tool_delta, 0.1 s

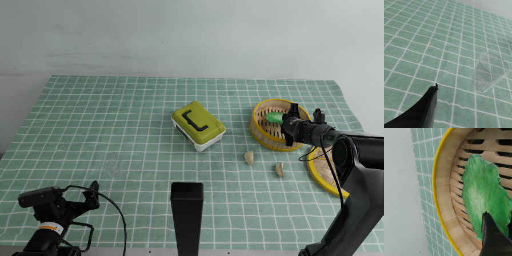R 342 658 598, 8 63 77, -6 77 -63, 16. L -306 609 304, -2 39 92, 97 -22 11, 100. Camera 739, 0 76 65, 100 -1 0

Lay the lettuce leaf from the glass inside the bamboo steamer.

R496519505480498499501 L500500500
